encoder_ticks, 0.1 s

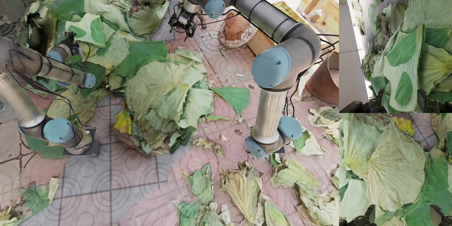R joints 118 -64 68 -101 -73 54, 527 -33 469, -3 32 -95, 43 86 27, 87. L joints 76 -73 138 -220 -75 -84, 601 605 393, 92 4 -40, -40 20 -90, 57. Camera -286 17 1196, 42 0 -91, -1 -100 -1
3387,1320,2824,893,1215,2663,87,2908,1213,3615,-454,1199,1088,57

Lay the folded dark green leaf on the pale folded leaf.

3387,1320,2824,893,1215,2663,87,2905,1151,3618,-378,1199,1080,62
